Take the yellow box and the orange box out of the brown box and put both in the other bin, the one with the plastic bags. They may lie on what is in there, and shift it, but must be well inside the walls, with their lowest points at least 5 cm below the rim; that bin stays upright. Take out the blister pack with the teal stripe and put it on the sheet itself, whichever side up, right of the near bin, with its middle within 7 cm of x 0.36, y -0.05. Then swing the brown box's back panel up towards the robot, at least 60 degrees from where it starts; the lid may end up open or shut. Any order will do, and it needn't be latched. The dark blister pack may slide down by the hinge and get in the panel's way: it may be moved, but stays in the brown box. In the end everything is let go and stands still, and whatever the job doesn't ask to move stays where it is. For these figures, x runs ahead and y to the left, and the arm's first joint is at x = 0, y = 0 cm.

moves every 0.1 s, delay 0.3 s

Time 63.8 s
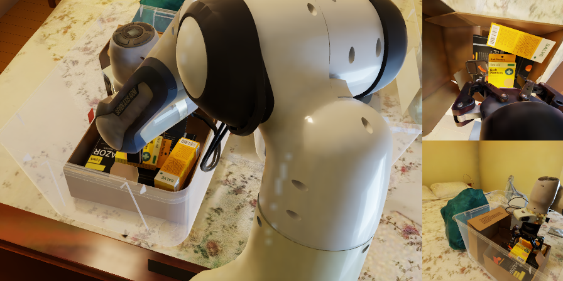C548 R463703425492598516487515402087e520568340

R491517505502501502500
R491515505502501502500
R491513505502501502500
R491511504502501502500
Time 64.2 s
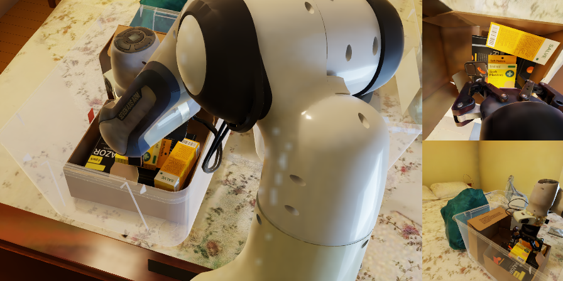C548 R463706425492598516487515402087e520569342

R491509504502501503500
R492508503502501503500
R492508503502501502500
R493508503
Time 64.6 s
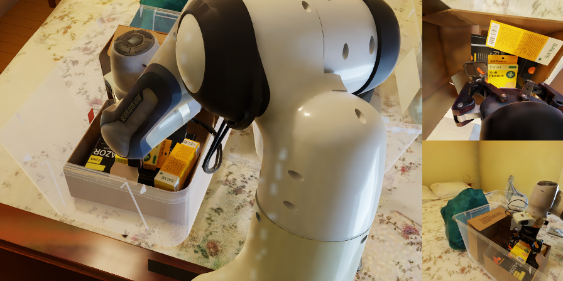C548 R463707426492598516487515402087e520570343

R493508503
R493508503502500502460
R493508503501500502460
R493508503501500502460
R493509502501500502460
